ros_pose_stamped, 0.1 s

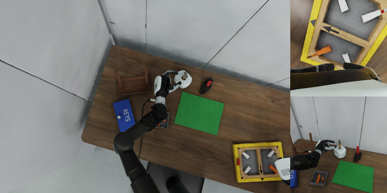R 318 -336 94, 4 -10 -99, 76 65 -4, 18, tips -54 133 169, -50 170 166, -38 120 98, -57 127 97, -78 130 93. L 604 255 118, 56 -83 -3, 83 55 7, 36, tips 63 123 172, 58 181 164, 42 123 105, 60 125 99, 80 126 100. Camera 303 350 1218, 14 4 -99, 27 -96 0
right_pose: {position: {x: 0.3184, y: -0.3358, z: 0.0938}, orientation: {x: 0.414, y: 0.909, z: -0.037, w: 0.038}}
right_gripper: {position: 0.0178}
right_thumb: {thumb_x: -0.0536, thumb_y: 0.1333, thumb_z: 0.1687}
right_index: {index_x: -0.0501, index_y: 0.1699, index_z: 0.1656}
right_middle: {middle_x: -0.0385, middle_y: 0.1201, middle_z: 0.0983}
right_ring: {ring_x: -0.0566, ring_y: 0.1272, ring_z: 0.0969}
right_little: {little_x: -0.0783, little_y: 0.1302, little_z: 0.0935}
left_pose: {position: {x: 0.6038, y: 0.2550, z: 0.1176}, orientation: {x: 0.360, y: 0.619, z: -0.307, w: 0.627}}
left_gripper: {position: 0.0361}
left_thumb: {thumb_x: 0.0627, thumb_y: 0.1228, thumb_z: 0.1720}
left_index: {index_x: 0.0582, index_y: 0.1807, index_z: 0.1644}
left_middle: {middle_x: 0.0423, middle_y: 0.1226, middle_z: 0.1054}
left_ring: {ring_x: 0.0605, ring_y: 0.1248, ring_z: 0.0991}
left_little: {little_x: 0.0800, little_y: 0.1263, little_z: 0.1001}

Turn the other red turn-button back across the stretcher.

right_pose: {position: {x: 0.3099, y: -0.3166, z: 0.0992}, orientation: {x: 0.343, y: 0.938, z: -0.011, w: 0.043}}
right_gripper: {position: 0.0253}
right_thumb: {thumb_x: -0.0536, thumb_y: 0.1330, thumb_z: 0.1688}
right_index: {index_x: -0.0501, index_y: 0.1703, index_z: 0.1657}
left_pose: {position: {x: 0.6038, y: 0.2550, z: 0.1176}, orientation: {x: 0.360, y: 0.619, z: -0.308, w: 0.627}}
left_gripper: {position: 0.0404}
left_thumb: {thumb_x: 0.0626, thumb_y: 0.1231, thumb_z: 0.1720}
left_index: {index_x: 0.0580, index_y: 0.1799, index_z: 0.1643}
left_middle: {middle_x: 0.0423, middle_y: 0.1226, middle_z: 0.1053}
